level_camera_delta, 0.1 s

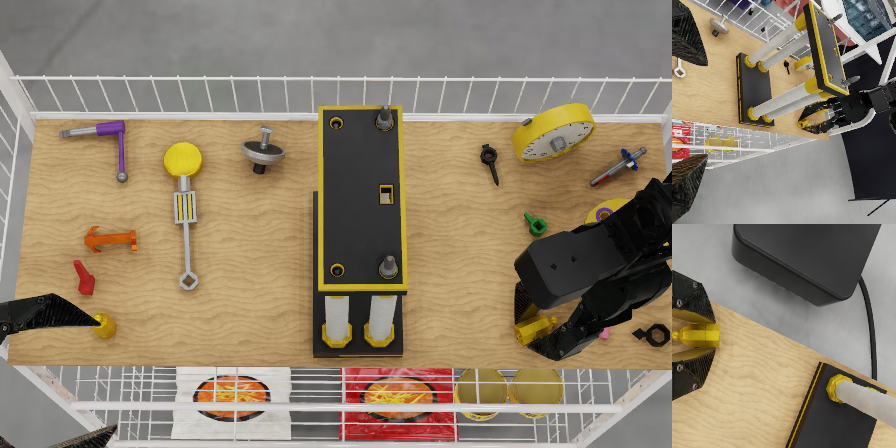R 189 995 268, -35 92 -16, -41 0 91, 19. L -179 837 189, 78 55 32, 17 30 -94, 78. Camera 1025, 0 94 35, 100 0 0

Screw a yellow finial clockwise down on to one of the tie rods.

R505484503500500500481 L500500500500500500501
